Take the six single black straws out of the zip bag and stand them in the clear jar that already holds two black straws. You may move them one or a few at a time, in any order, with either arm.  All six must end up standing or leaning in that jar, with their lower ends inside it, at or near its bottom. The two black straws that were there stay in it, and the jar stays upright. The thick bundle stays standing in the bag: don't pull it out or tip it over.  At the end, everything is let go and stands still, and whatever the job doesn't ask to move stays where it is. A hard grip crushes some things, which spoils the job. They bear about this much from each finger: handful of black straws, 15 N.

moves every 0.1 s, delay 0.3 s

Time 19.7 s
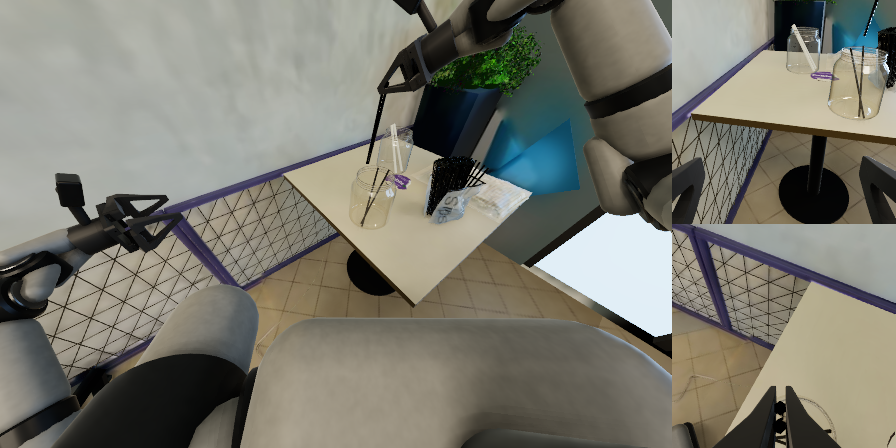C546 R526522374431558544549492587005e601531293 L413566331567506574574499433089e433593228

R502518502
R501531502500500501500
R501540504
R501538504
R501535505
R499536504
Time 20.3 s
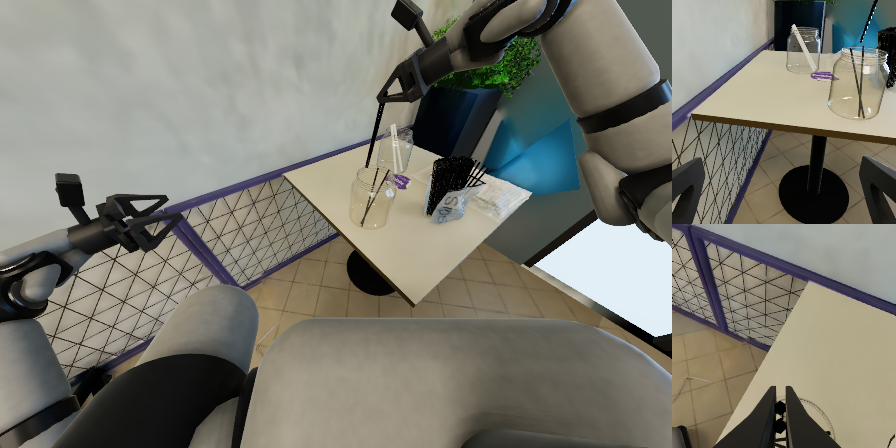C546 R526530375430556545549491587005e603536292 L413566331567506574574499433089e433593228

R498541503
R499530503
R499529503
R498532504
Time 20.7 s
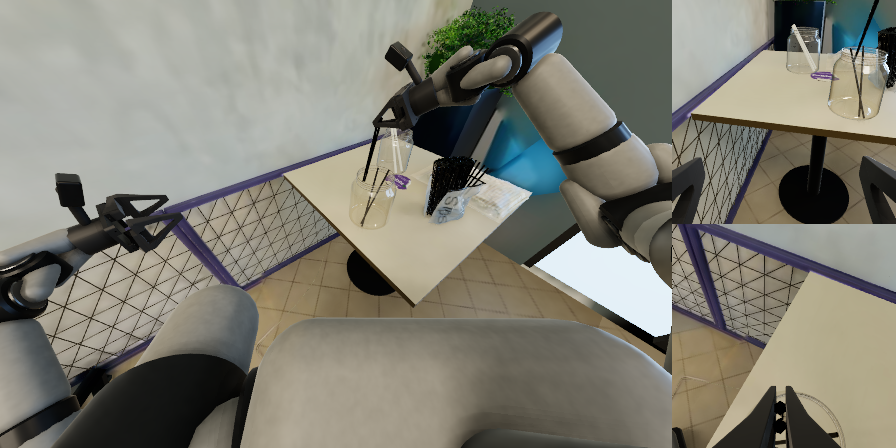C546 R526546377430556545549491587005e604544290 L413566331567506574574499433089e433593228

R498539504
R499532501
R500525502
R500523503
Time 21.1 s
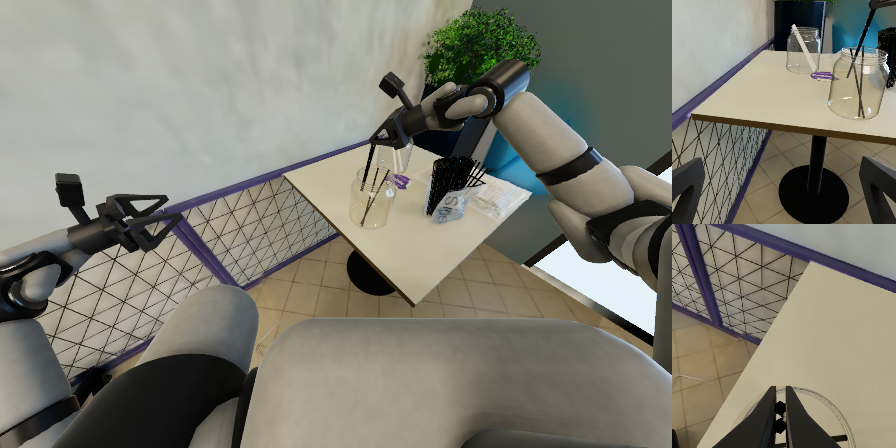C546 R525556378430556545549491587005e604549289 L413566331567506574574499433089e433593228

R500522503
R500523502
R500518502
R499510501
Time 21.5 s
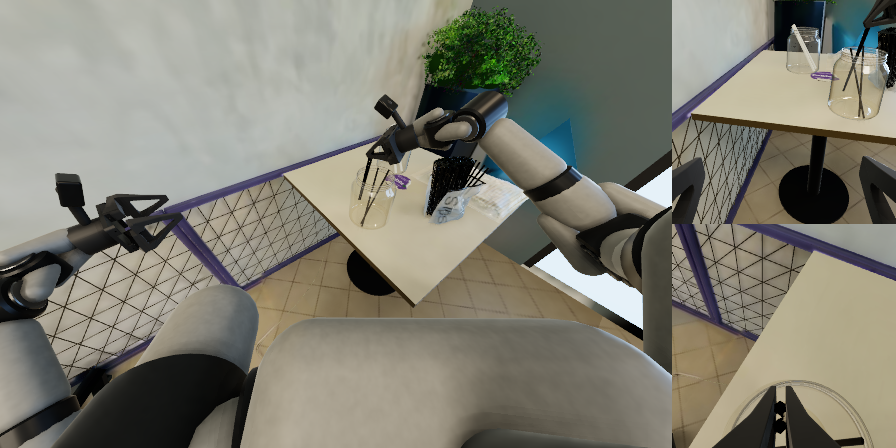C546 R525564379430556545549490587005e604553288 L413566331567506574574499433089e433593228

R499509500
R500509501
R499512501
R499512501
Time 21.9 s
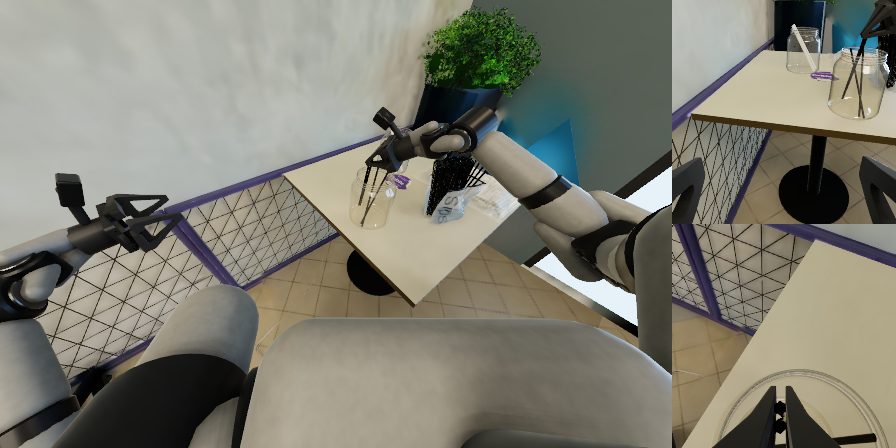C546 R525568380431556545549490587005e604555287 L413566331567506574574499433089e433593228

R498511500
R498509500
R498507500
R499504500
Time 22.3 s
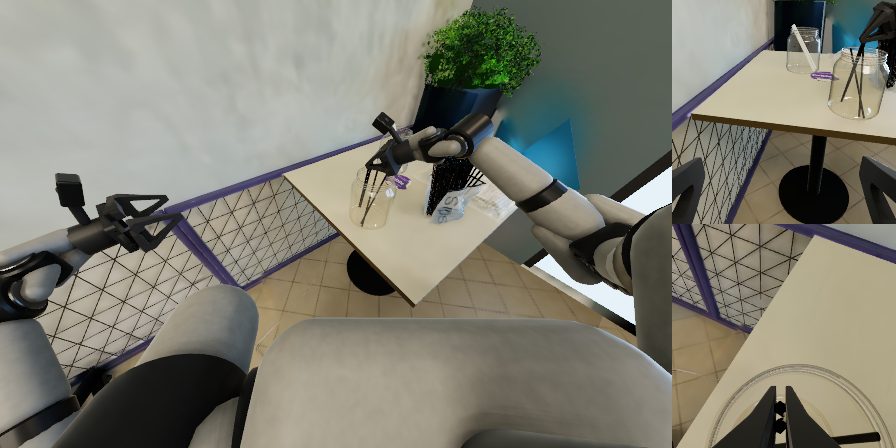C546 R525571380431556545549490587005e604556287 L413566331567506574574499433089e433593228

R498502499
R498503499
R498503499
R498502499
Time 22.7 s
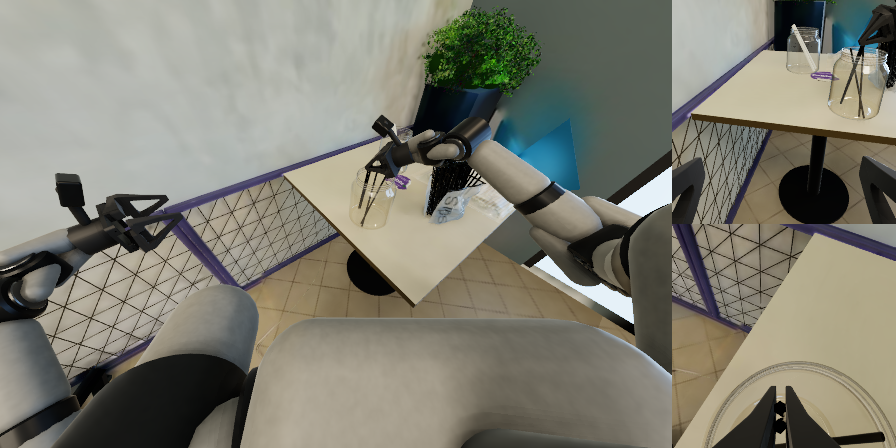C546 R525572381431556545549491587005e604557287 L413566331567506574574499433089e433593228

R498502499
hold
hold
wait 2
R500500500500500500516
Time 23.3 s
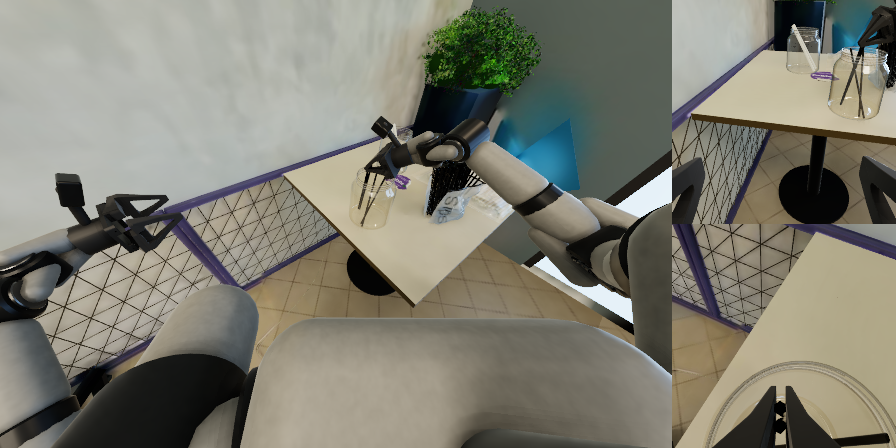C546 R525573380431557545549491587005e603557287 L413566331567506574574499433089e433593228

R500500500500500500516
R500500500500500500510
hold
hold
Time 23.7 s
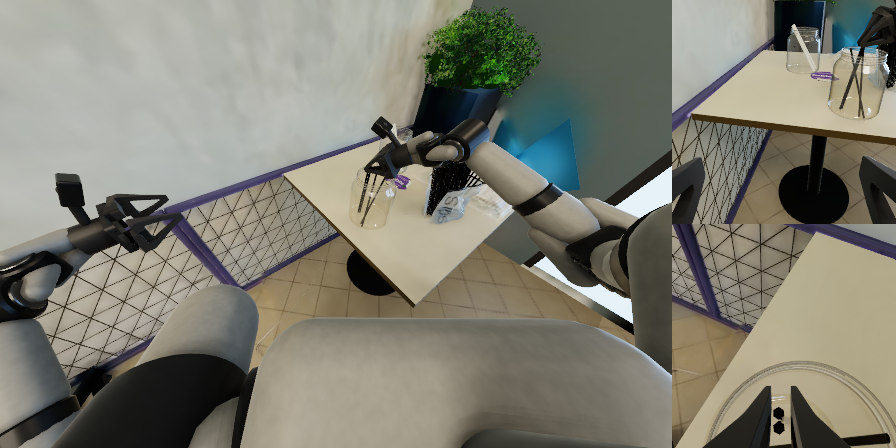C546 R525573380431556545549491587019e603558287 L413566331567506574574499433089e433593228

hold
hold
R503488498
R506477497
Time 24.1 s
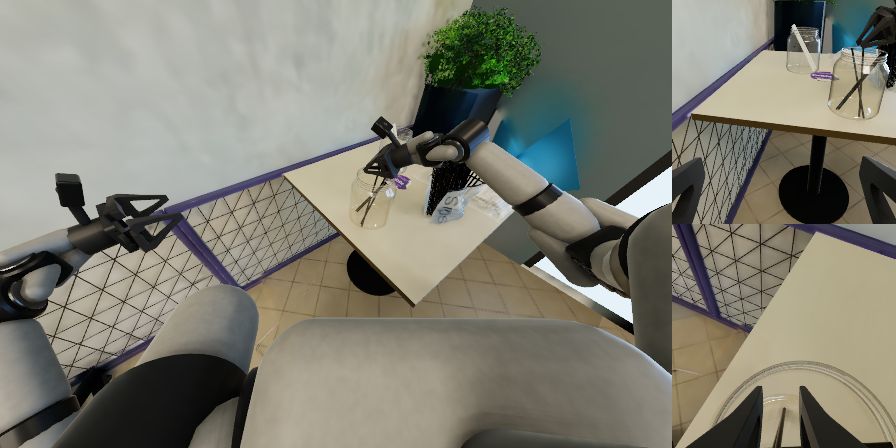C546 R525573380431556545549491587020e604557287 L413566331567506574574499433089e433593228

R516463494500501500500
R528454494500504500500
R535469495500506501500
R537488496499508502500
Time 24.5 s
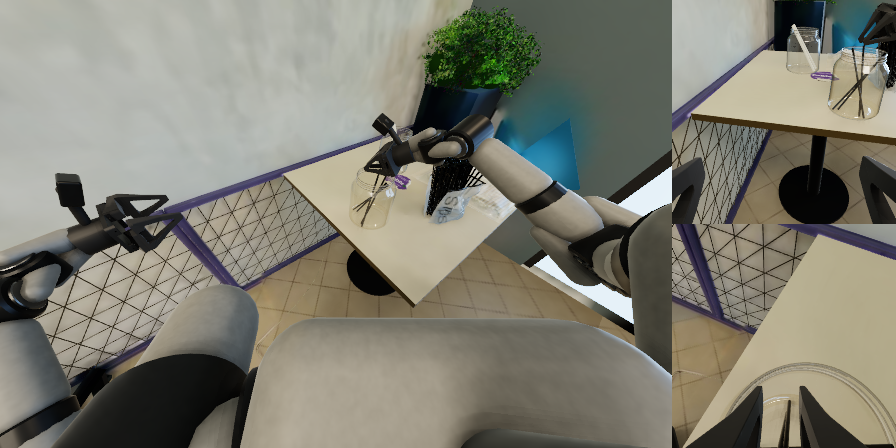C546 R527567379431556545550492586020e605556286 L413566331567506574574499433089e433593228

R539501497497510502500
R526506497497506501500
R525503497498506501500
R531500497498508502500
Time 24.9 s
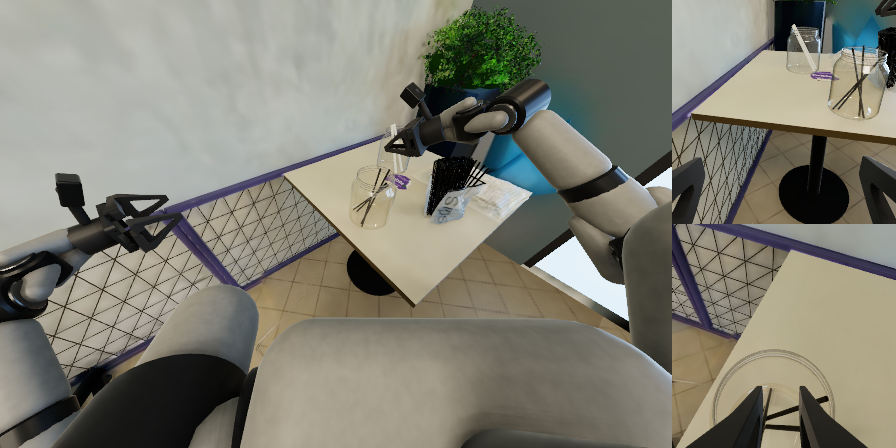C546 R541557378434554553559494580020e611552281 L413566331567506574574499433089e433593228

R539501498498510502500
R526505497497506501500
R525505497497506501500
R531501497498508502500
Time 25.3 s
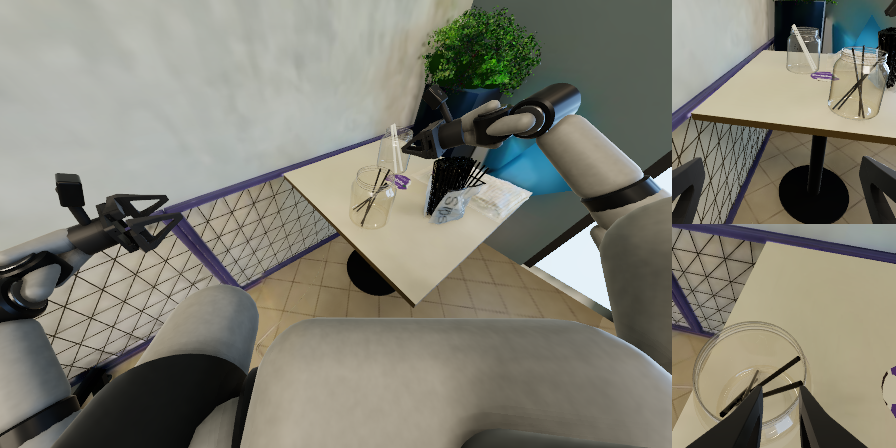C546 R553556377438552559568497573020e614554276 L413566331567506574574499433089e433593228

R539502498498510501500
R524504497498506501500
R524504497498506502500
R531501497498508502500
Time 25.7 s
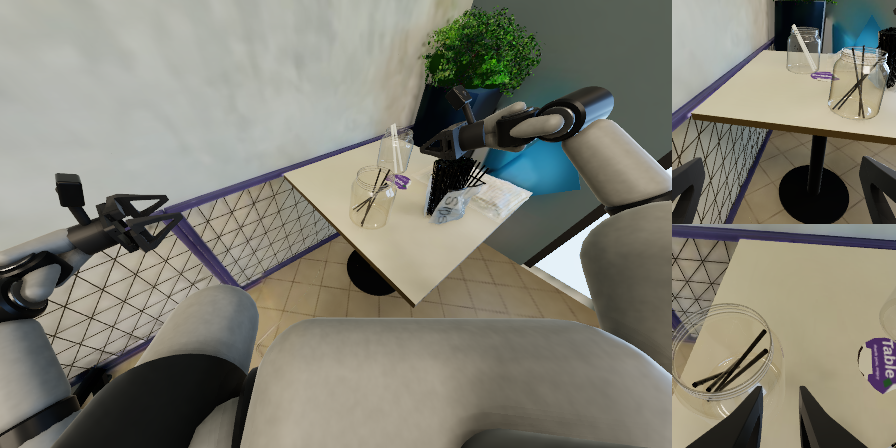C546 R566557377444552564575500566020e617555271 L413566331567506574574499433089e433593228

R538502498497509502500
R525504498497506502500
R525503498498506502500
R530500497498508502500
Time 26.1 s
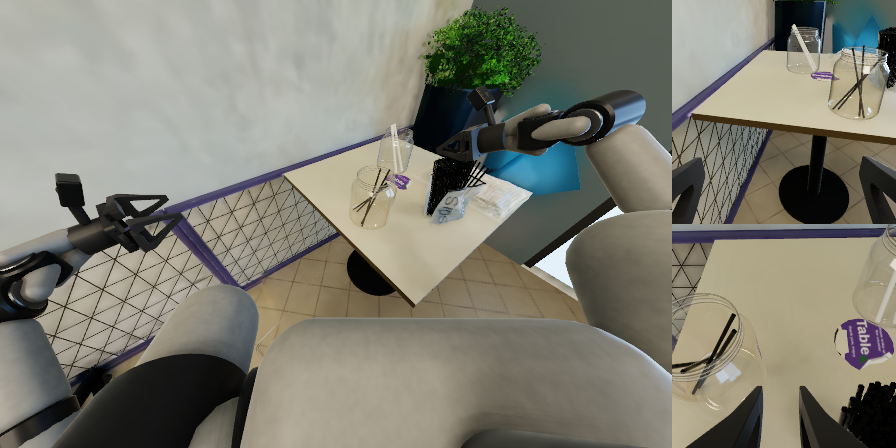C546 R577556376449551569582503558020e618557266 L413566331567506574574499433089e433593228

R538500498498510502500
R525502498498506502500
R524503498498506502500
R531500497498508502500
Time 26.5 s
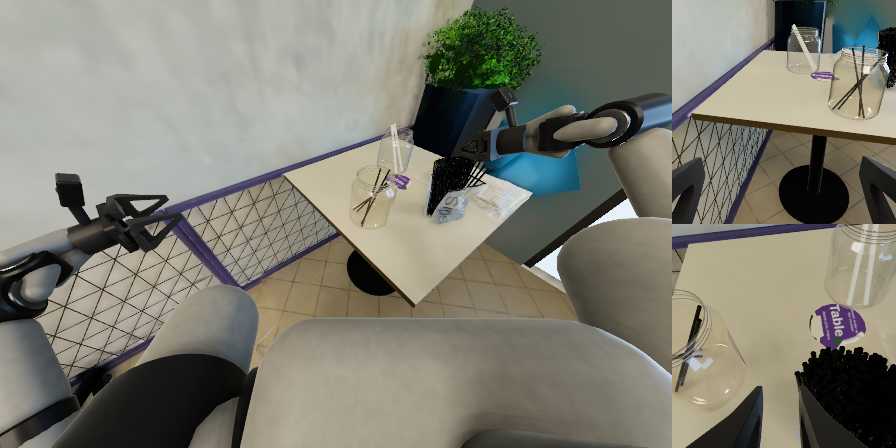C546 R589557375456551574587507548020e618559264 L413566331567506574574499433089e433593228

R539500498498510503500
R524501498498506502500
R523504498498506502500
R531504499498508503500
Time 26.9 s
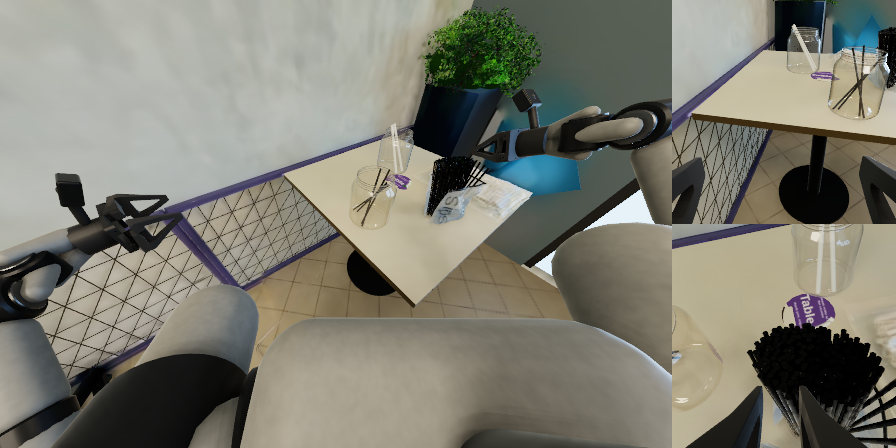C546 R602557375463551577592510538020e619561262 L413566331567506574574499433089e433593228

R538505499498510503500
R528515500499507502500
R517521501499504502500
R511522501499503502500
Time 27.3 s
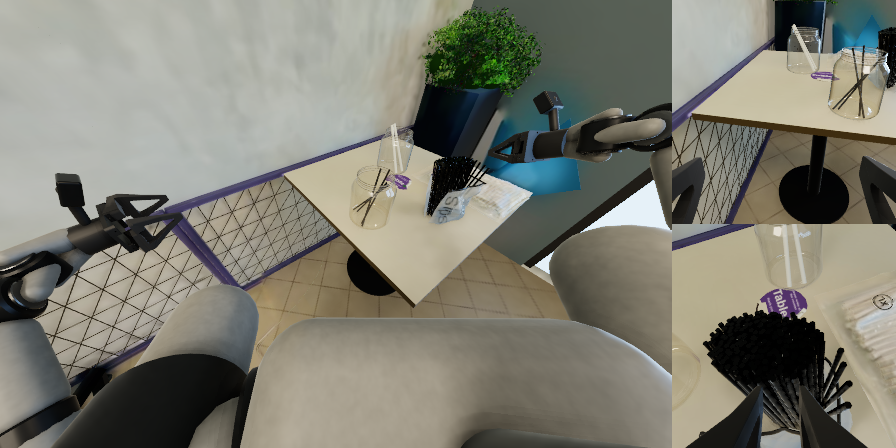C546 R615560374470552580595514527020e618562260 L413566331567506574574499433089e433593228

R508517501
R504509501
R501508500
R499508501
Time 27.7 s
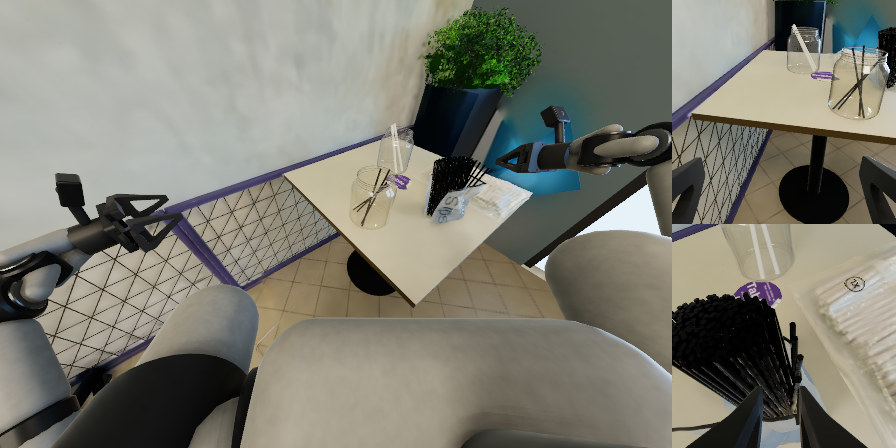C546 R620566375473552581596515522020e618564259 L413566331567506574574499433089e433593228

R498509501
R498508500
R499506501
R499507501
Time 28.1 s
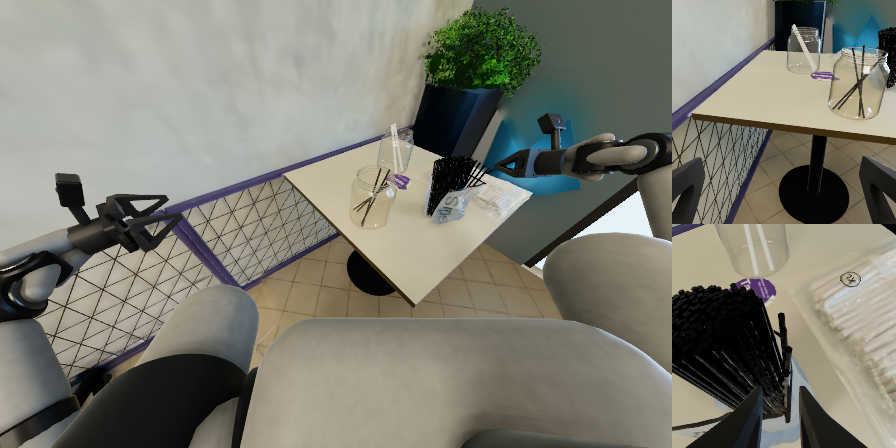C546 R620570375474552581596515522020e618566258 L413566331567506574574499433089e433593228

R499508500
R499505500
R499502500
hold
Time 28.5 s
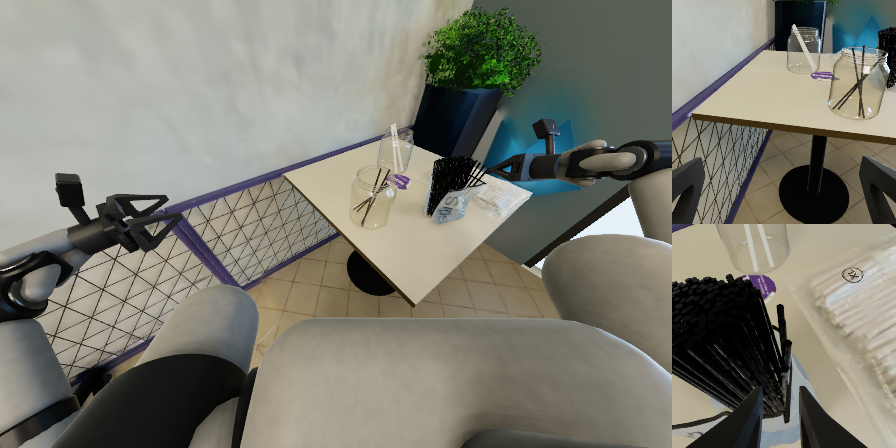C546 R620573375474552581596514522020e617567258 L413566331567506574574499433089e433593228

hold
hold
R499501505500501501500
R498503510
R496504513
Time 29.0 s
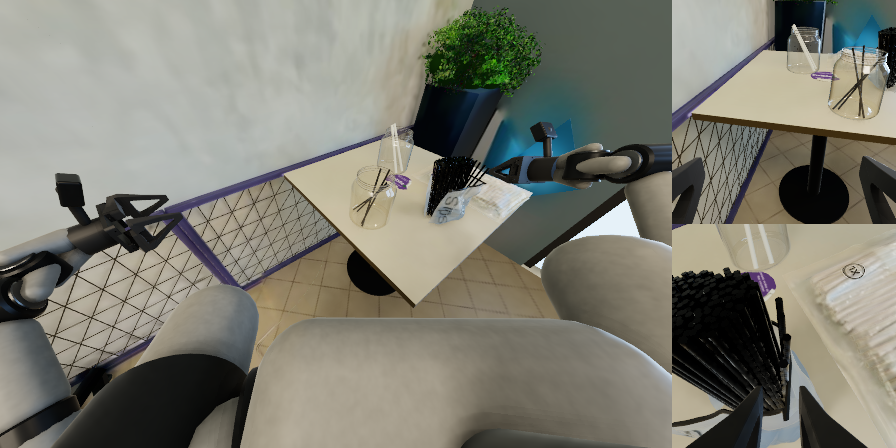C546 R620574375473552581596515522020e617567258 L413566331567506574574499433089e433593228

R498498515
R499498515
R499500515
R499499513501501500500
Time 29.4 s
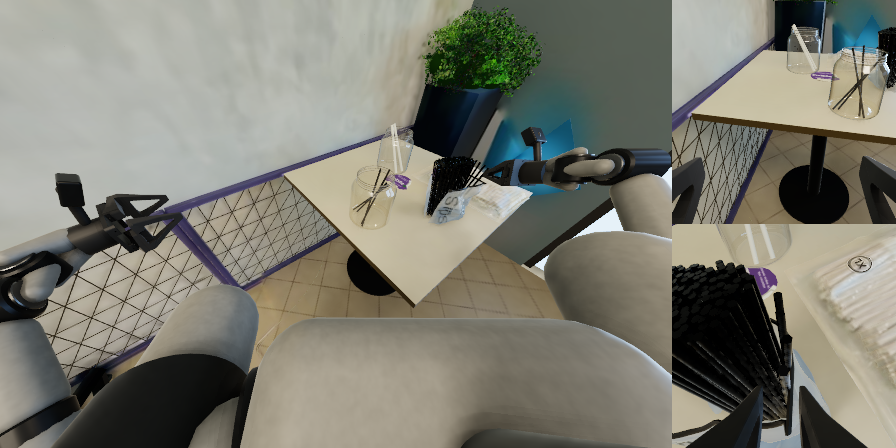C546 R619578379473553580596517522020e616567261 L413566331567506574574499433089e433593228

R498497511
R499496506501501500486
R500496503501501500486
R501496501501501500494
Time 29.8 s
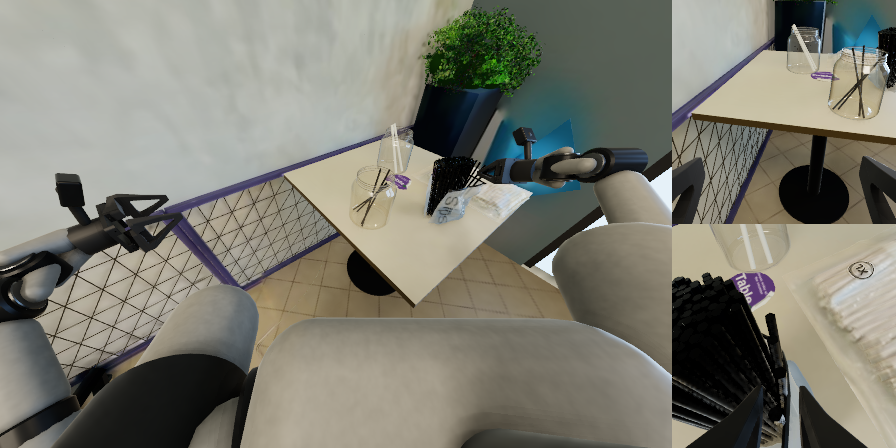C546 R618579384473553581596517521020e616566264 L413566331567506574574499433089e433593228

R501497501
R500498501
R500497501
R502486500500500500507
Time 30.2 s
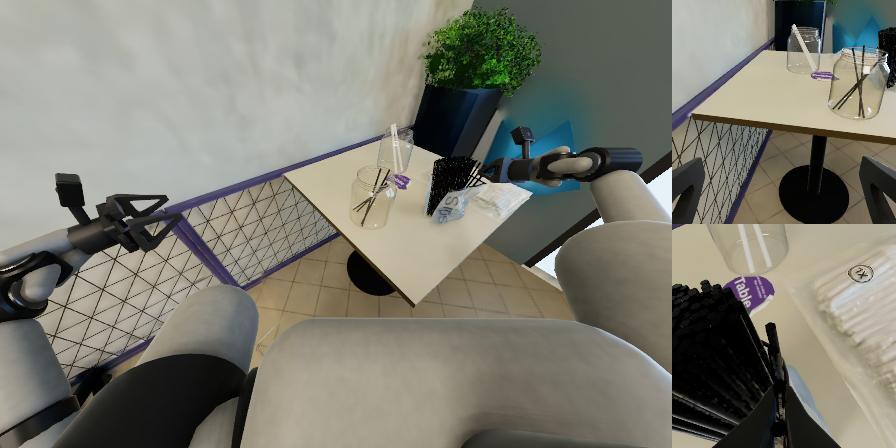C546 R618579385473552581596517521005e616565265 L413566331567506574574499433089e433593228

R504476500
R506458500
R510446499
R510438499
R509438499
R509439499
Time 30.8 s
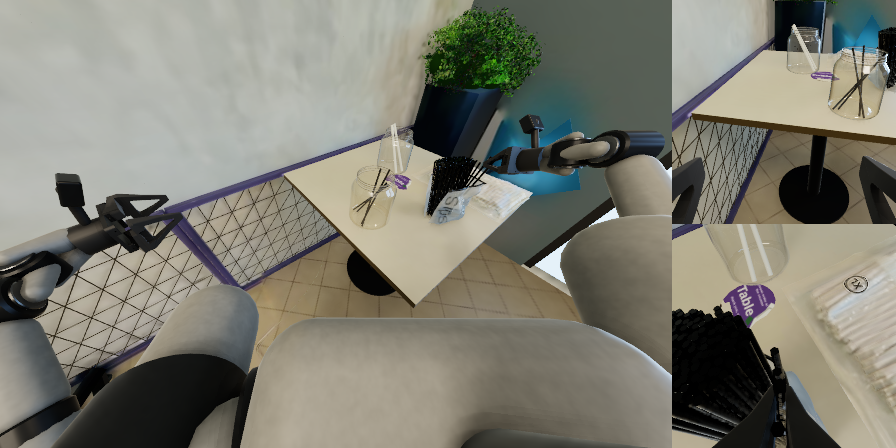C546 R620567385474553581596518520005e617559268 L413566331567506574574499433089e433593228

R508440498
R507439497
R507438497
R495440495502496499500
